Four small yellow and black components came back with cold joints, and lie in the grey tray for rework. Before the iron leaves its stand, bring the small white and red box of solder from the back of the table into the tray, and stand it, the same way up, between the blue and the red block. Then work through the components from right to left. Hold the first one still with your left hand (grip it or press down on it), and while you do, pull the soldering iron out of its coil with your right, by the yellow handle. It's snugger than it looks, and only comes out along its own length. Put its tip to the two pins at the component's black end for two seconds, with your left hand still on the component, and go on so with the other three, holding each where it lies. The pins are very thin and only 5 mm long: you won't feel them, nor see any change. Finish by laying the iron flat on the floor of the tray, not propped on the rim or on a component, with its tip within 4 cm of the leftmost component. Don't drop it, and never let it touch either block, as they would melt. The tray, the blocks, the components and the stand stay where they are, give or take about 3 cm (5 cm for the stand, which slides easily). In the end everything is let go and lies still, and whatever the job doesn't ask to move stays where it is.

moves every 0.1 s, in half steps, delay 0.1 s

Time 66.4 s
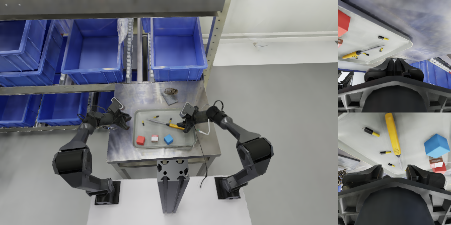C557 R516713375438573528458499409039 L448710379552570550431500572000

hold
hold
hold
hold
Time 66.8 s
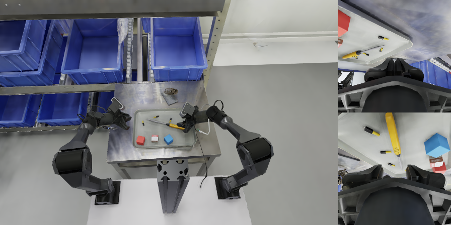C557 R516712375438573528458499409039 L448710379552570550431500572000

hold
hold
hold
hold
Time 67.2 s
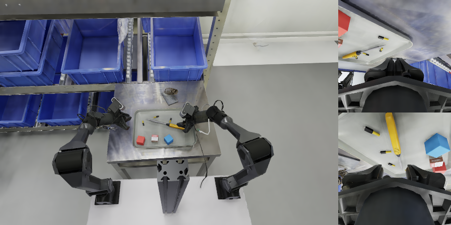C557 R516712375438573528458499409039 L448710379552570550431500572000

hold
hold
hold
hold
